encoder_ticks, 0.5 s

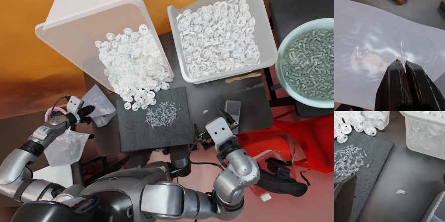R joints 22 -39 -70 -47 27 75 72, 164 -285 185, 73 30 -61, 35 -94 -4, 80. L joints -103 79 -128 0 -88 16 -14, 311 202 53, 38 -34 -86, -65 -76 1, 3. Camera 181 -269 696, 7 20 -98, -20 -96 -21
2297,1602,1247,1508,2352,2899,2873,80,878,2945,591,2053,1043,2235,1890,3

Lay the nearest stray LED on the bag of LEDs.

2297,1602,1247,1508,2352,2899,2873,80,878,2948,568,2068,1048,2228,1885,0
